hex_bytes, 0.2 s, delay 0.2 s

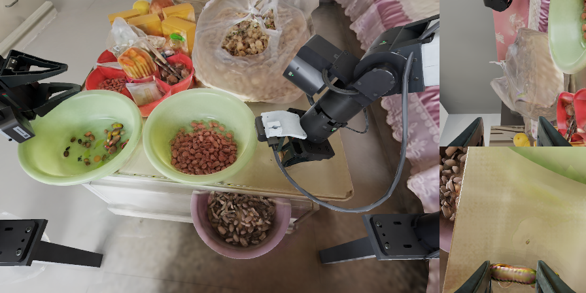R 139 396 225, -33 94 -7, -12 3 99, 34. L -261 253 292, 97 1 25, 0 100 -1, 40. Camera 437, 1 85 53, 100 -1 0

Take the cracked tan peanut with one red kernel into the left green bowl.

8138017D0800800800ADE800800800800800800954
